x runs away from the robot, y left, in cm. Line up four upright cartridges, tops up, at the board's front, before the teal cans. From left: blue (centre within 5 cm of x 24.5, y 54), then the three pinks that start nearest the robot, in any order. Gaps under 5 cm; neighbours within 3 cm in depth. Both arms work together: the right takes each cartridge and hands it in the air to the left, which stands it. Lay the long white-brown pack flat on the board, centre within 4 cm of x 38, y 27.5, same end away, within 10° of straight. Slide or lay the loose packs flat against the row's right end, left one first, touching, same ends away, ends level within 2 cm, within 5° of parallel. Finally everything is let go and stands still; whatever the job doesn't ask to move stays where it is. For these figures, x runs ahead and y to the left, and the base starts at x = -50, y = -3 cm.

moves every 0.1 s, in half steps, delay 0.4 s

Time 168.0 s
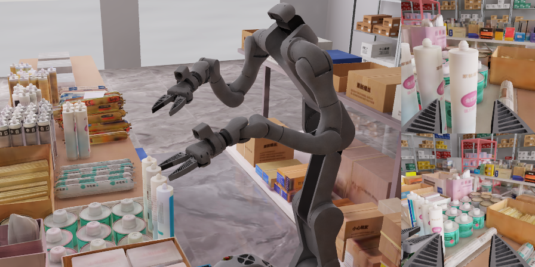C520 R464633680455524414411500546066e544659803 L469669616422525442440500580070e620658663 E500539

done
